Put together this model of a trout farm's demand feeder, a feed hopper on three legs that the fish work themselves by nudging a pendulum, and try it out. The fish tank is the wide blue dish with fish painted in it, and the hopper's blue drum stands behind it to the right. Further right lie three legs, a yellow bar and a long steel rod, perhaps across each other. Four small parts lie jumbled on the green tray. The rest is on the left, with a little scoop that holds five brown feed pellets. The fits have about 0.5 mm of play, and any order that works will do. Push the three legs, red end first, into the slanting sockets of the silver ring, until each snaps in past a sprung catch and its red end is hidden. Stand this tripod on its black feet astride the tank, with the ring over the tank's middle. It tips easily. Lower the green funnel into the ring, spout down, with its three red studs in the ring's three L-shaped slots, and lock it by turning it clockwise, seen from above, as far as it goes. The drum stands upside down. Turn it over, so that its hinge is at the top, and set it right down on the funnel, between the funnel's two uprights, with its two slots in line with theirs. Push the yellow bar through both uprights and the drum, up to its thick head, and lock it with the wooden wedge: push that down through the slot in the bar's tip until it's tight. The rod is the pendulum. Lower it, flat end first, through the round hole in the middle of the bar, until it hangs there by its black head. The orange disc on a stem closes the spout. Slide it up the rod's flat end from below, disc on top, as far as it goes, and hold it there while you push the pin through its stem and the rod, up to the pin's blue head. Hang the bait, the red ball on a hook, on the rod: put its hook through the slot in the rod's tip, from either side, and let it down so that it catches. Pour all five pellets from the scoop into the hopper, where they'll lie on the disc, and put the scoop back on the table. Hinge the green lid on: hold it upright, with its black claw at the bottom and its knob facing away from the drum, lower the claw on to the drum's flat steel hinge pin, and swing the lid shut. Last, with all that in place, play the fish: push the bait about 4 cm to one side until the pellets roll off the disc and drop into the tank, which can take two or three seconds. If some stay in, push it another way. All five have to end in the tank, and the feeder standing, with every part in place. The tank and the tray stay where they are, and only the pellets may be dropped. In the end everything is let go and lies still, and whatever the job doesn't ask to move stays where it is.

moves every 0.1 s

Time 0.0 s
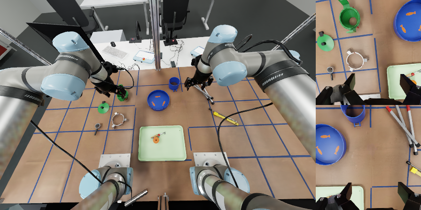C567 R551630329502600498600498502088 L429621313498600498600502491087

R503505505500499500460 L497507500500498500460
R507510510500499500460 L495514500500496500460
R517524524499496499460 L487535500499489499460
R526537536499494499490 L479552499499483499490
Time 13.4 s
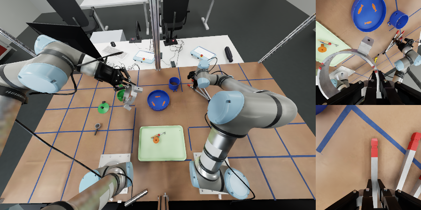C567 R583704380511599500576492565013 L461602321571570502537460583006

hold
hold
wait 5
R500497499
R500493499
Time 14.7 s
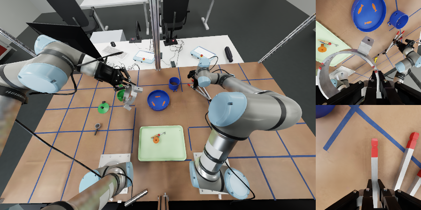C567 R582699378511599499576492565012 L461602321571570502537460583006

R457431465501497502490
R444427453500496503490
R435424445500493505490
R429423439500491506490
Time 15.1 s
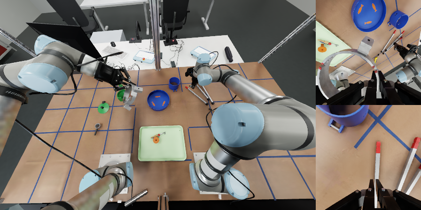C567 R570682368508600499573494568004 L461602321571570502537460583006

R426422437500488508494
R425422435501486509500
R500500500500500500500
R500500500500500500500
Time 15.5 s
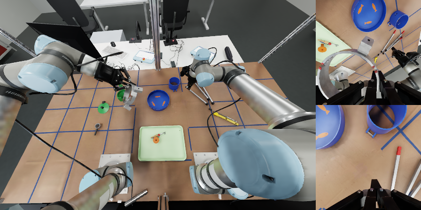C567 R556668357503600500568498573000 L461602321571570502537460583006

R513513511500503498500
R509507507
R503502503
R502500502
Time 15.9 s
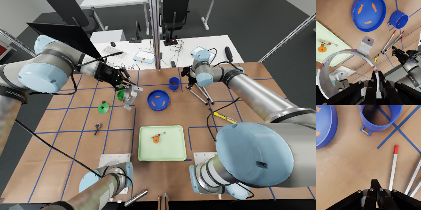C567 R558671359505600499569497572000 L461602321571570502537460583006

hold
hold
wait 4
R504505502500500500532
R509510505500500500532
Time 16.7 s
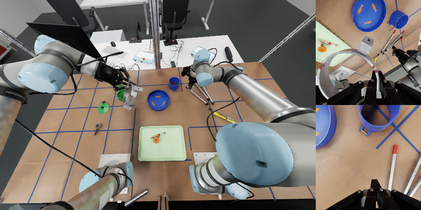C567 R559671359505600500570497571001 L461602321571570502537460583006

R522526512500501501532
R534542518500503501532
R545556524500505502517
R553565527500508503500
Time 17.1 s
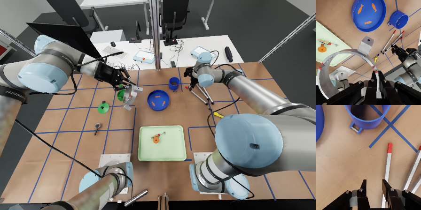C567 R566679364504600500572497570033 L461602321571570502537460583006

R548560525500508503500
R542552521500508503500
R528536513500506502500
R517522508500504502500
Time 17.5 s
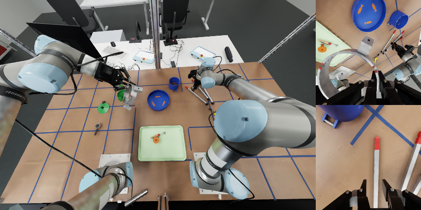C567 R577691369502600500576498565033 L461602321571570502537460583006

R509512504
R504506502
R501504501
R500502500
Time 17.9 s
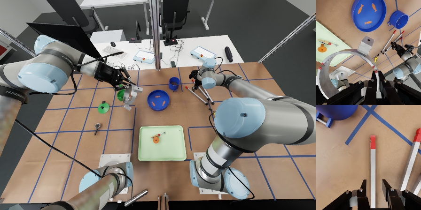C567 R578693370501600500577499564033 L461602321571570502537460583006

hold
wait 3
R500504500
R500507500
R500517500500499499500
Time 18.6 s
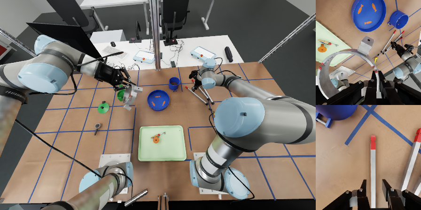C567 R578694370501600500577499564033 L461602321571570502537459583006

R500525500
R500531499501499498500
R500534499
R500529499
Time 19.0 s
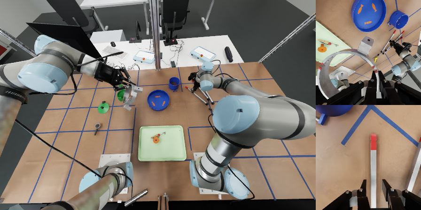C567 R578700370502600501577498564033 L461602321571570502537459583006

R500524499
R500517499
R500512499
R500507499500500500468
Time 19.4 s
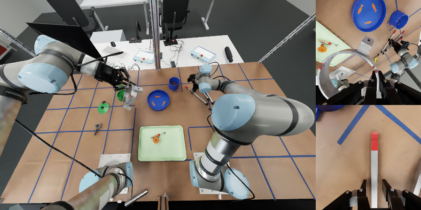C567 R578705370502600502577497564033 L461602321571570502537459583006

R499504499500500500468
R499502499500500500468
hold
R500501499500500500483
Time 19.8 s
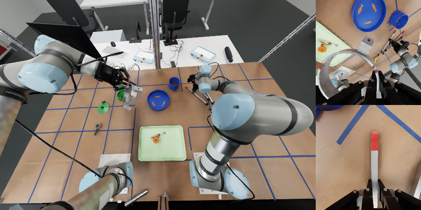C567 R578706370502600502577497564013 L461602321571570502537459583006

R500501499500500500488
R500501499499500500488
R500501499499500500488
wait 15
R500497499
R500493499
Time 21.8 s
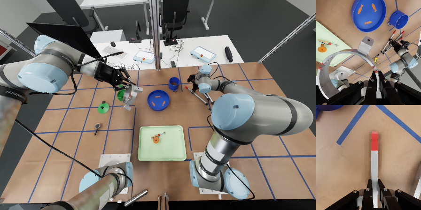C567 R578706370502600501577497564012 L461602321571570502537459583006

R497480497
R495468495
R485449488500498501490
R476435481501497501490
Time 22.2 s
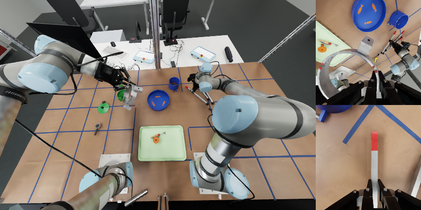C567 R577700369502600500576498565012 L461602321571570502537459583006

R461425469501494503490
R449420458500491504490
R439417450500488506490
R434415445500486507490
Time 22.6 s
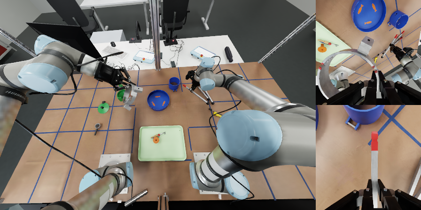C567 R566682360499600500572500569013 L461602321571570502537459583006

R430415442501484509490
R428415441501482510490
R427416440502479512490
R426416439503477513490
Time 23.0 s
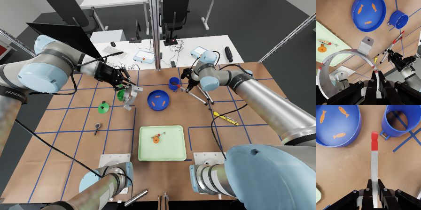C567 R549662346491600500561505579013 L461602321571570502537459583006

R426417439505474514490
R425417439506473516490
R424418438508470517490
R424418438509469519490
